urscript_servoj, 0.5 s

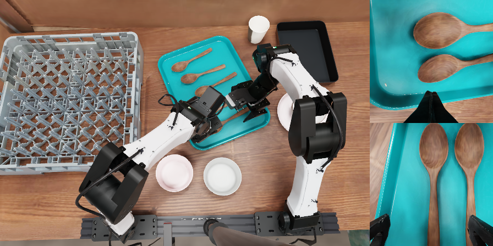R joints 7 126 99 -77 -27 -115, 359 -131 63, -24 41 -88, 87 49 -1, 73. L joints -41 105 71 -37 4 -70, 296 -22 67, 18 -27 -95, 44 -84 33, 0. Camera 24 36 891, 34 2 -94, -2 -100 -3
servoj([0.1203, 2.2034, 1.7222, -1.3373, -0.4697, -2.0138]) # right
rq_move(44) # right
servoj([-0.7215, 1.8279, 1.2318, -0.6507, 0.0707, -1.2143]) # left
rq_move(255) # left

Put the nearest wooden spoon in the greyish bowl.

servoj([0.1250, 2.2161, 1.7222, -1.3393, -0.4692, -2.0224]) # right
rq_move(47) # right
servoj([-0.7145, 1.8432, 1.2253, -0.6418, 0.0765, -1.2213]) # left
